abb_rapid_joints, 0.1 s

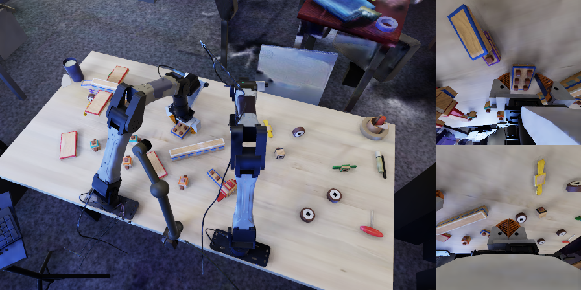R joints 17 121 108 -79 4 1, 381 -145 90, -2 -9 -100, 27 -96 8, 0. L joints -16 129 102 -64 0 -1, 409 128 15, -1 1 -100, -26 -96 0, 82. Camera -246 -248 1037, 51 17 -85, 32 -95 0
T_ROB_R: MoveAbsJ [17.1,121.1,107.8,-79.0,3.9,1.3], vmax, fine, tool0;
T_ROB_R: g_MoveTo 0.0;
T_ROB_L: MoveAbsJ [-15.8,128.8,102.3,-64.3,0.1,-1.1], vmax, fine, tool0;
T_ROB_L: g_MoveTo 81.9;

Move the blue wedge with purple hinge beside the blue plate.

T_ROB_L: MoveAbsJ [-15.2,127.6,108.0,-70.0,-0.4,-2.0], vmax, fine, tool0;
T_ROB_L: g_MoveTo 83.2;
